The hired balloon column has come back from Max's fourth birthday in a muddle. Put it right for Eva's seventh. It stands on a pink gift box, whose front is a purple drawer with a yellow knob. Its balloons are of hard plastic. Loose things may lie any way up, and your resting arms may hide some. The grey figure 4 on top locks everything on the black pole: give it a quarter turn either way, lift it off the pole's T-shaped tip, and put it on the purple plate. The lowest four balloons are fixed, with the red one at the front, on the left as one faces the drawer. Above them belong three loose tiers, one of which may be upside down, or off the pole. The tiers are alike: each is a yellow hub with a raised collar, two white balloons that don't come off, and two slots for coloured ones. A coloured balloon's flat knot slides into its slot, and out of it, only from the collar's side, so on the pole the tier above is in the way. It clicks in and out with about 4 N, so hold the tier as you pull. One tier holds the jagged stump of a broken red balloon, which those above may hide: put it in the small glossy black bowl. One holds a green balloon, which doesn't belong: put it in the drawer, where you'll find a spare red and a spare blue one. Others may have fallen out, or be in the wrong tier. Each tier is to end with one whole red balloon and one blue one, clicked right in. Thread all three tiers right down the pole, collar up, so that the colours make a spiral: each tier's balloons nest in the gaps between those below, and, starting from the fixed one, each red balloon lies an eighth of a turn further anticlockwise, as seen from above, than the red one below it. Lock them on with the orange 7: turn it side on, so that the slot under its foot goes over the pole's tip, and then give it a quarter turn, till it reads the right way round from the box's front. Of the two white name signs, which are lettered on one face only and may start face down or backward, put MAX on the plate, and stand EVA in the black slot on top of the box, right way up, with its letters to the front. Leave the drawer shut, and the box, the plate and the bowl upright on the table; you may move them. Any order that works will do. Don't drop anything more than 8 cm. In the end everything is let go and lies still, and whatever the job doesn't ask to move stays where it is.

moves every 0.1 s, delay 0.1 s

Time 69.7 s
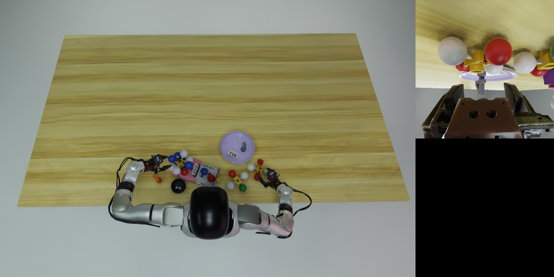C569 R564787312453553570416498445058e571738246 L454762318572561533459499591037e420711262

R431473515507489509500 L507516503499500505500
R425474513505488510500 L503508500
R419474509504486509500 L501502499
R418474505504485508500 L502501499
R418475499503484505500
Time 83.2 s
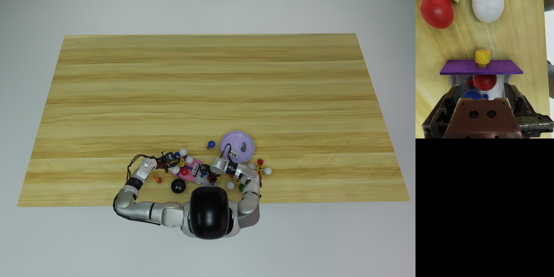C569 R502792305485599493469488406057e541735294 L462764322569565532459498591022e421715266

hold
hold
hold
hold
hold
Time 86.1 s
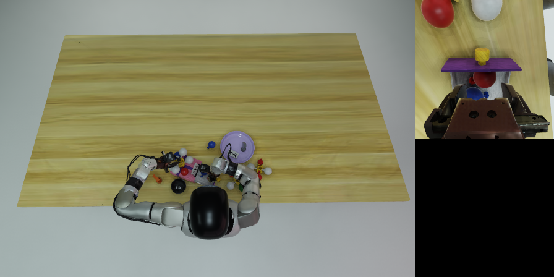C569 R502790305486599497467492406049e541737293 L462764322569565532459498591022e421715266

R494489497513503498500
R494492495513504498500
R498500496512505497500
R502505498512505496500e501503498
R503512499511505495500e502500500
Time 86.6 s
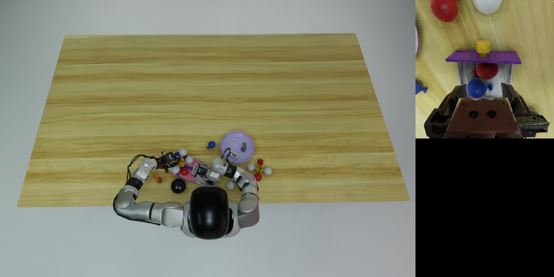C569 R500788305492598520462515409049e539740291 L462764322569565532459498591022e421715266

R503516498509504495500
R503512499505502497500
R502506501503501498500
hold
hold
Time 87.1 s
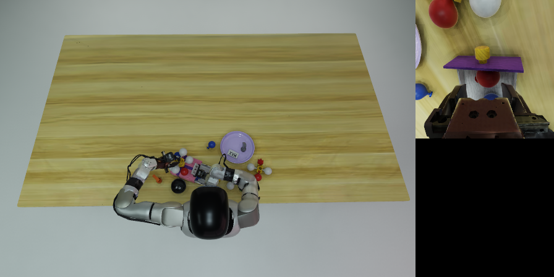C569 R501792304497596527460523411049e539741291 L462764322569565532459498591022e421715266

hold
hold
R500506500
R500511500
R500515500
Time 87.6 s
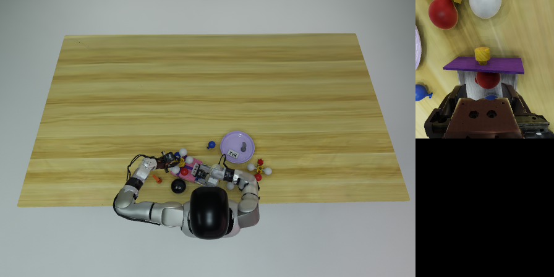C569 R501794304497596527460523412049e539741290 L462764322569565532459498591022e421715266

R500516500
R500516501e500498502
R500516501e500497503
R500510501500500501460
R501506501500500500460
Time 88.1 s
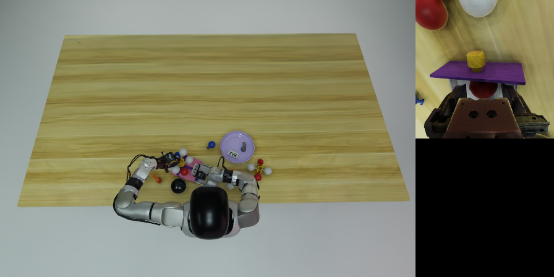C569 R500799304497596527460523412044e539741290 L462764322569565532459498591022e421715266

R500502500500500500461
R502502500500500499461
R503502500500500499461
R503502500
R502502500
R502502500
R503502500
R503502500
R502502500
R502502499
R502502500
R503502500
R503502500
R503493500
R502484499
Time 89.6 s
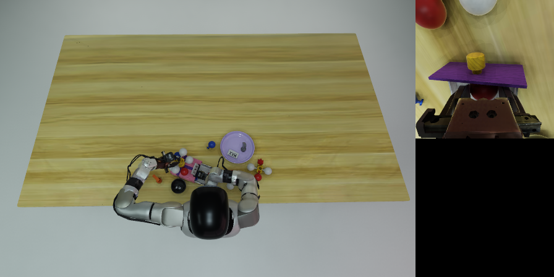C569 R500800305496596527460524412039e539741291 L462764322569565532459498591022e421715266

R500475500
R497472502
R491473509
R486475514
R484478517499500501490
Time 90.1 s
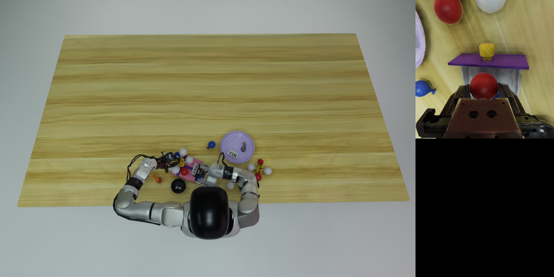C569 R498789308497596528460525412039e538737294 L462764322569565532459498591022e421715266

R485480515498500502490
R485477510497495507490e498478512
R485473507496490511490e507477512
R483469504496485517490
R480467503496483520490
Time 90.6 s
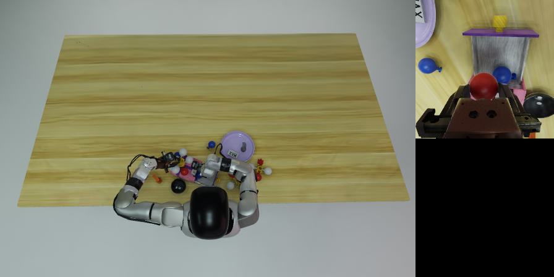C569 R492780312486596523465517408039e536728299 L462764322569565532459498591022e421715266

R478464505497480523490
R474463505497478526490e524472505
R471465505497473530490
R468467501495469534490
R468475501496470533490
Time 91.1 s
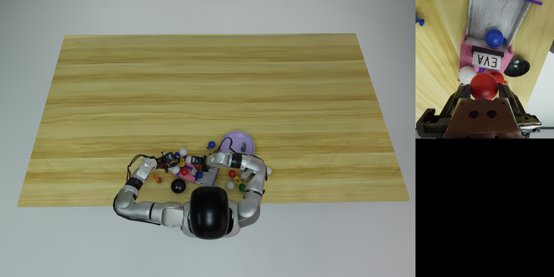C569 R482765314442581501496499400039e545720300 L462764322569565532459498591022e421715266

R472481504497473530490
R480491507499481521490
R485495508501488514490
R493497507501495507490
R497497505501498504490
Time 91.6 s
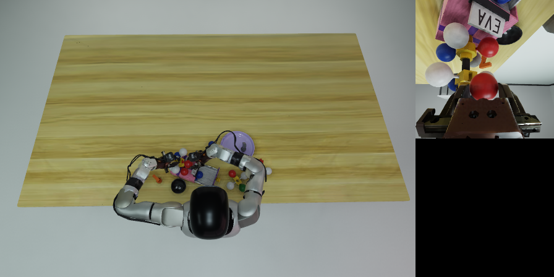C569 R473762315423560480524499403039e545724299 L462764322569565532459498591022e421715266

R500497504
R499497503
R499496503
R499496503
R499496502
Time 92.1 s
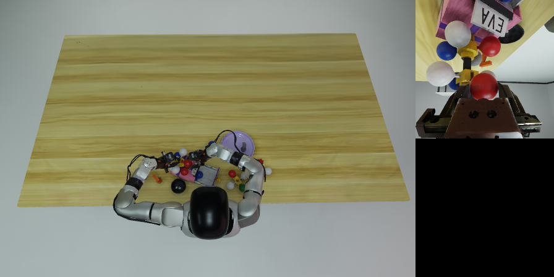C569 R473763315422559480524499403039e544724299 L462764322569565532459498591022e421715266

R499497502
R500498502
R500498501
hold
hold
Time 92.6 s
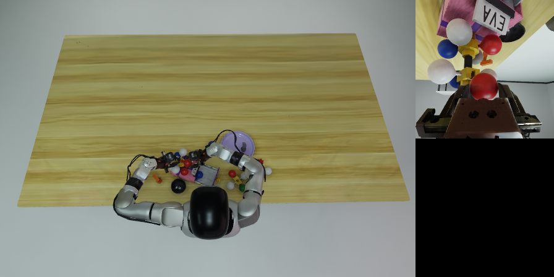C569 R472762316422559480524500403039e544724299 L462764322569565532459498591022e421715266

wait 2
R499502502
R498504503500499499490
R498507505
R498509503
R499511500
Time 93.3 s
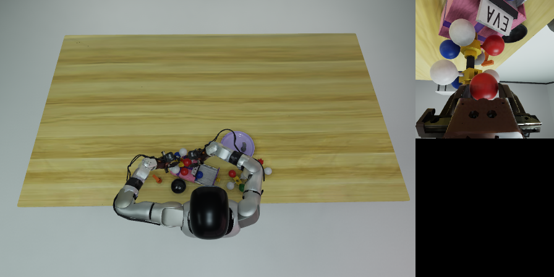C569 R472763317422559480525500403039e543724300 L462764322569565532459498591022e421715266

R499512497499500499490
R499509497
R499506497
R501507500
R502508503499500498490
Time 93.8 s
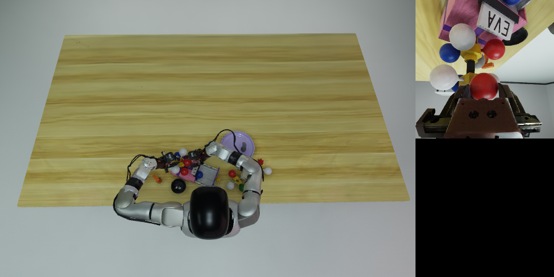C569 R472764317422559479525500403039e542725299 L462764322569565533459498591022e421715266

R502508503
R502508502
R501508498
R500509495499501497490
R501510496499501497490
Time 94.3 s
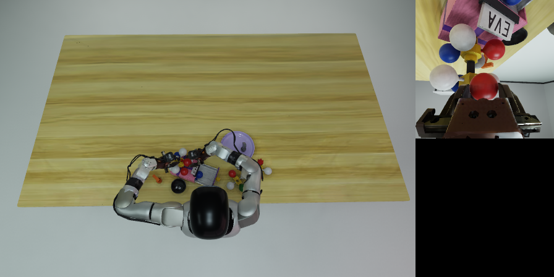C569 R472765317422559478527500404039e541726300 L462764322568565533459498591022e421715266

R501509497499501497490
R502514498498501496490 L502499500
R503518499497501494490 L502499500
R504518500498501494490 L502499500
R504516499498501495490 L503498500
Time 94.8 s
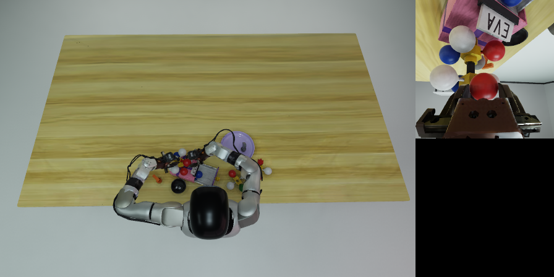C569 R471766317423559478527499404039e541726300 L461765322567566533458498591022e421715266

R505511498499501496490 L504497500
R506508498499502496490 L503497500
R508508496499501496490 L503497500
R510506497499501497490 L503498501
R510507497498501498490 L502499501
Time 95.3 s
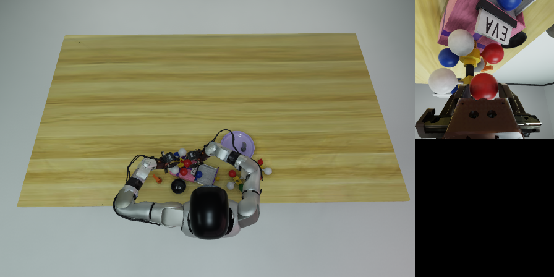C569 R472766317423561478527499404039e541726300 L462765321569565532459498591022e421715265

R508507498498502497490
R506508499498502497490
R506508499498501497490
R506508499498501497490
R506508499498501497490
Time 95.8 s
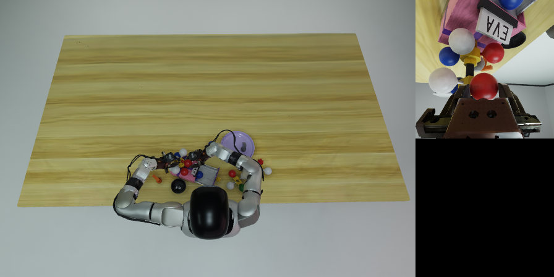C569 R473766316423560479526500403039e542726299 L462764321569565532460498591022e421715266

R505508499498501497490
R505507499498501497490
R505507499498501497490
R504506498
R504505499
R504505499
R504505499
R504505499
R504506499
R504506499
R504505500
R504505499
R504505499
R500506501498500495490
R496507502497500493490
R497508502497500493490
R497507503499500495490
R498506501500500499490
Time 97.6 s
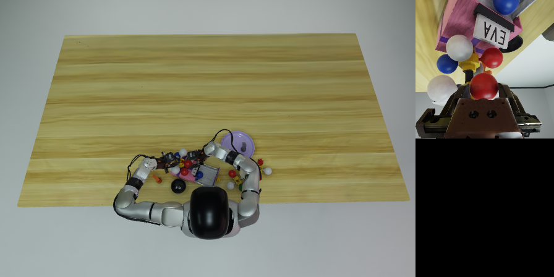C569 R472768316428565476526493404039e539725300 L462765321569565532459499591021e421715266

R498507501502500502490
R498506500503500504490 L501498500
R498507499503500505490
R499507499503501504490 L501498500
R499506499503501504490 L501498499
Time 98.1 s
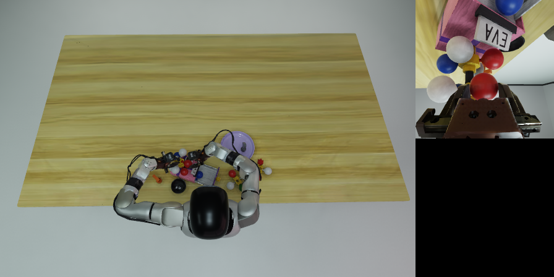C569 R472769317424561476527496404039e539727299 L462765321568566532459498591021e421715266

R499506499 L502498500
R500505500 L502498500
R500500501501500498490 L502498500
R501495501500500496490 L502498500
R504494500500501496490
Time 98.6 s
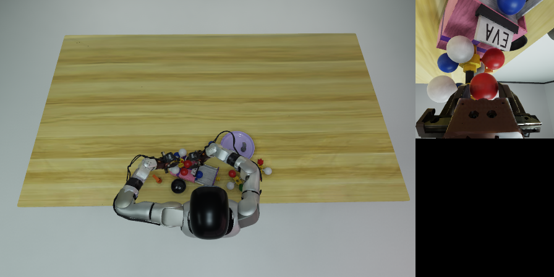C569 R472769317423560478527498404039e541728299 L462765321568565532459498591021e421715265

R506495498
R504496498
R502498499 L498503500
L497504500
L497504500
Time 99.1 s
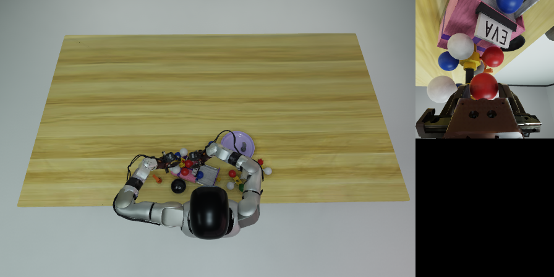C569 R473768316424562479525498403039e542726299 L463763321570564532460498592021e421715266

L497503500
L498503500
L498503500
L498503500
L498502499
L498502499
L498502499
L498502500
L498502500
L498502500
L498502499
L498502500
L498501500
L498501500
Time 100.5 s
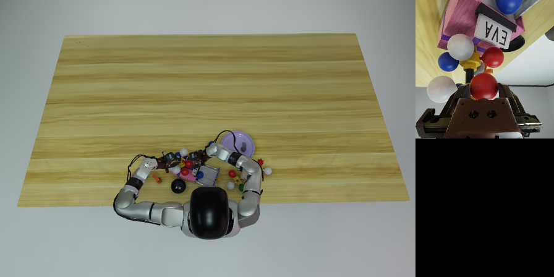C569 R473768316424562479525498403039e542726299 L463764321570564532460498592021e421715266

R500499500500499500514
R500499500500499500511
R508492503500499500509
R510481506502499503500
R512477506502500503505
R510477505501501504505
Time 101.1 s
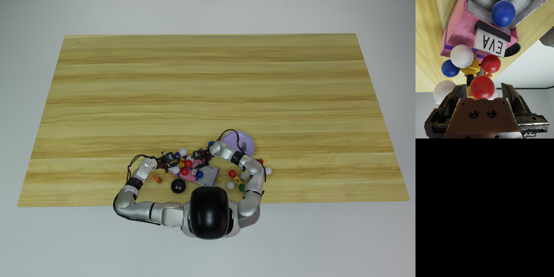C569 R479768318427565479524495403050e545725299 L462764322569565532459498591021e421715266

R509487508501509504500 L501505499
R508495512500516503500 L501510499
R509506518499529503500 L500515500
R511512524499538503500 L499517500
R513518528498544503500 L499516500
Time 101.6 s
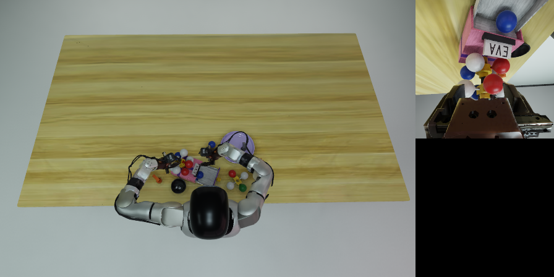C569 R487769323424565498497494400054e553725295 L463767321570564532460498592021e421717266

R513519531499546502500 L499515500
R514520533499548502500 L499509500
R515521534499549502500 L499505500
R514523535498550502500 L497499498500500500516
R517526537498551501500 L494497497499499500516
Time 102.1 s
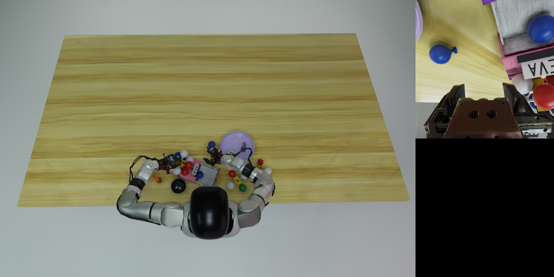C569 R496784335445567550427490432054e554737287 L462771322569565532459498591023e422719266

R518526537499547501500 L489490493499500499513
R519526535499543500500 L491483488499502497500
R514520529500532500500 L494480489501503495500
R510516522501522500500 L499478494504503493500
R505506514502511500500 L502483497507504492500
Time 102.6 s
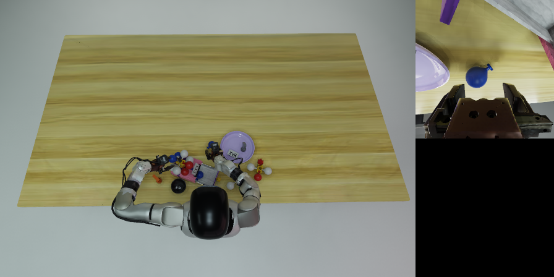C569 R502795346477570568403489479054e543745285 L454767319566567534457496590036e420715263

R501499509503505500500 L500488499509503492500
R497494505 L500496500508503492500
R494494503 L501501501508503493500
R493493503 L503502500505503495500
R493493503 L504500498502503497500
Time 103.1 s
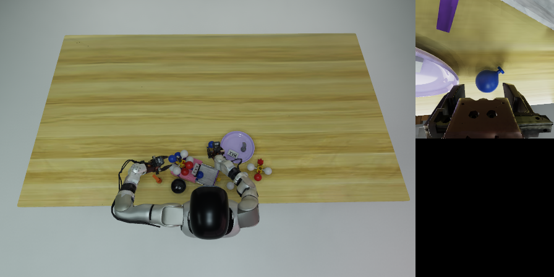C569 R504797348483570569401490487054e540746285 L451765320571558540457490590036e420716262

R494495502 L507499497500503497500
R496497501 L508499497500502497500
R497498500 L508498497500502497500
R498499500 L508498497500502497500
L506498498500502498500
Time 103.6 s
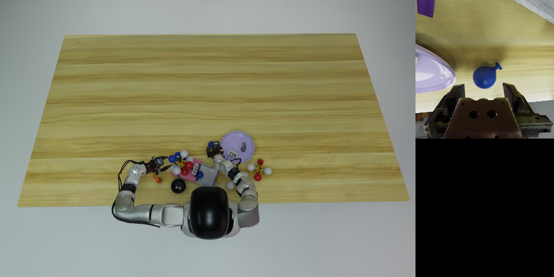C569 R503795348483568571402489486054e539746285 L451765320572557540458489590036e420716262

L504499499
L502500499
hold
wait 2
R500503503500495497500
R498506506500490495500
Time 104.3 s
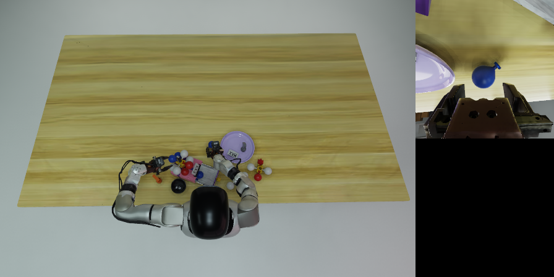C569 R503795349482568571402490485054e538745286 L452765319573556539459490591036e420717262

R498509506500489494500
R499511505499491494500
R501510504500494496500
R501508505500496497500
R501507504
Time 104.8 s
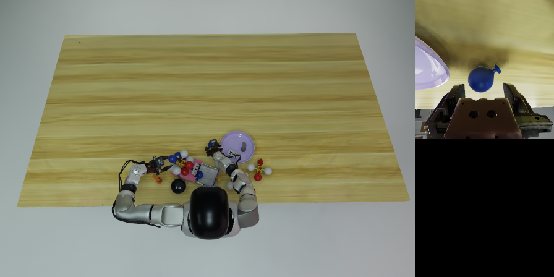C569 R501798351478569569404496473054e535743289 L452765319573556539459490591036e420717262

R502506505
R501506504
R502505504
R503504504
R503504503
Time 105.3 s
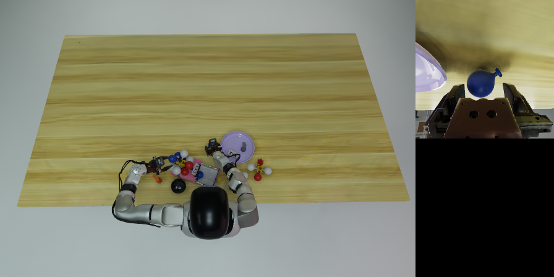C569 R501800353477570568404497472054e529741290 L452765319573556539459490591036e420717262

R503503503
R503503502
R503502502
R503502502
R503502502500500499460
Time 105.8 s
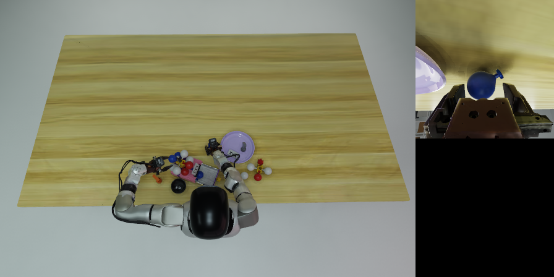C569 R501801354477569568404496472054e525740291 L452765319573556539459490591036e420717262

R503502501500500499460
R503502501500500499460
R502501501500500499462
R501501500500500499462
R500501500500500500462
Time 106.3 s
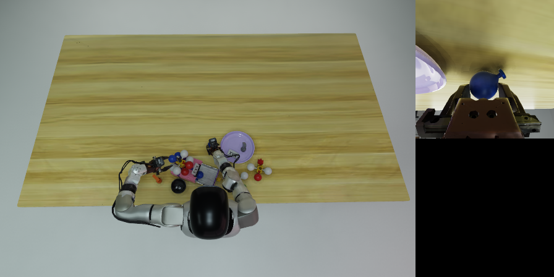C569 R501801354477569568404497472039e523739291 L452765319573556539459490591036e420717262

hold
hold
hold
hold
R500500500
